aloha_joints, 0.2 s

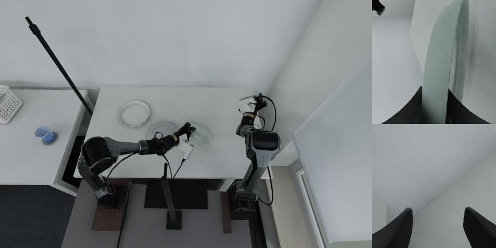R joints -4 104 -41 21 -60 -57, 456 -400 196, 92 -39 0, -27 -63 73, 49. L joints -58 99 -49 -22 -22 103, 290 -79 135, 64 -64 -43, -30 31 -90, 13. Camera -190 -47 964, 53 0 -85, 2 -100 1
[-1.008, 1.727, -0.859, -0.388, -0.381, 1.801, 0.14, -0.067, 1.811, -0.709, 0.369, -1.045, -1.003, 0.56]

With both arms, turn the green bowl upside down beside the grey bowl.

[-1.008, 1.703, -0.855, -0.397, -0.382, 1.813, 0.00, -0.069, 1.804, -0.706, 0.365, -1.047, -0.998, 0.56]
